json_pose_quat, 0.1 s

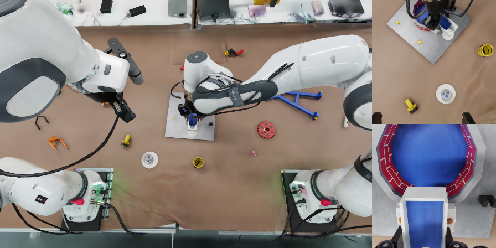R 303 14 96, -25 4 -97, -8 -100 -1, 44. L 220 220 436, 7 -9 -99, -81 -58 -1, 85. Camera -10 28 930, 33 2 -94, 0 -100 -3
{"right": {"position": [0.303, 0.014, 0.096], "rotation": [0.013, -0.991, 0.040, 0.128], "gripper": 0.044}, "left": {"position": [0.220, 0.220, 0.436], "rotation": [0.024, 0.887, -0.457, 0.054], "gripper": 0.085}}

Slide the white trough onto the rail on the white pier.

{"right": {"rotation": [0.008, -0.991, 0.039, 0.131], "gripper": 0.005}}
